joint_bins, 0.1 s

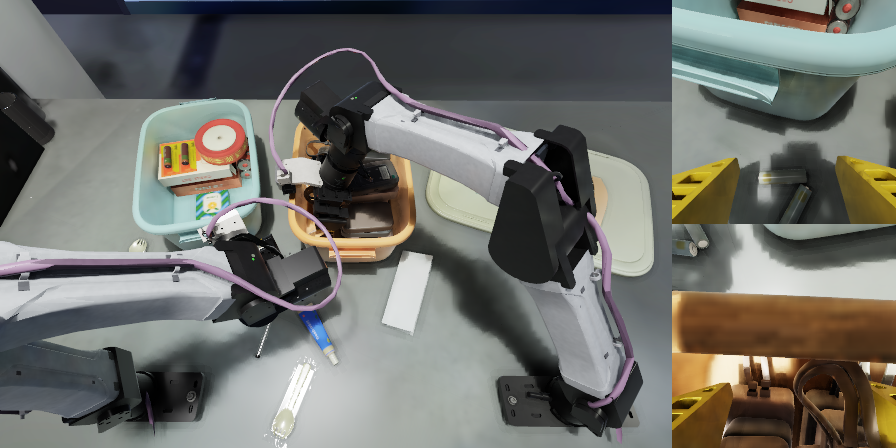R joints 45 137 122 -62 -15 -49, 332 58 76, -4 33 -94, 99 10 -1, 82. L joints -61 92 45 -44 -50 -94, 222 194 75, 66 38 -64, 51 -86 2, 67. Camera -8 23 608, 49 1 -87, 1 -100 0

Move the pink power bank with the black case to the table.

126 131 143 115 132 123 223 128 128 128 128 128 128 178
